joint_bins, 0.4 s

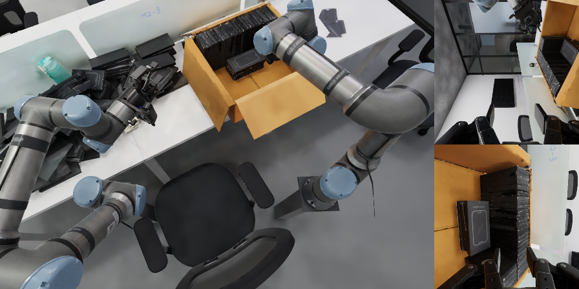R joints -54 -101 -83 -212 278 95, 603 -242 319, 72 36 -59, 53 26 81, 42. L joints -101 -55 -119 -186 291 -90, 347 173 462, 85 -53 0, 1 0 -100, 62. Camera -199 -22 1109, 38 0 -92, -3 -100 -2

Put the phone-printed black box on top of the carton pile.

128 128 128 128 128 128 122 128 128 128 128 128 128 181
